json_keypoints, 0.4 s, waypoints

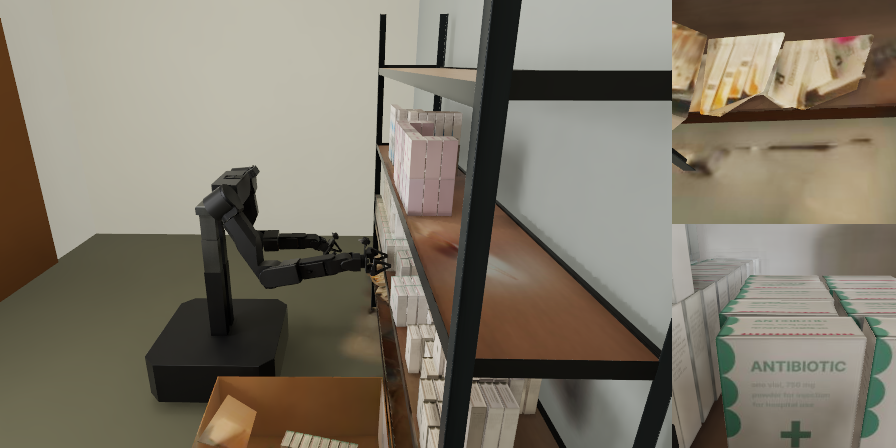R 797 -283 90, 100 5 1, 5 -100 -1, 94. L 599 277 -138, 83 11 -55, 4 -99 -13, 99. Base. Camera 623 -1937 854, -2 94 -34, 100 2 0
{"right": {"points": [677.4, -288.7, 89.4, 794.4, -225.6, 90.8, 800.2, -339.5, 90.2]}, "left": {"points": [500.0, 263.8, -72.1, 601.9, 217.8, -146.0, 597.1, 335.9, -129.9]}, "base": [0.0, 0.0, 0.000]}

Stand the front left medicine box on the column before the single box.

{"right": {"points": [721.3, -293.4, 85.0, 838.1, -230.1, 85.9, 844.2, -343.9, 86.4]}, "base": [-0.2, 0.1, 0.000]}
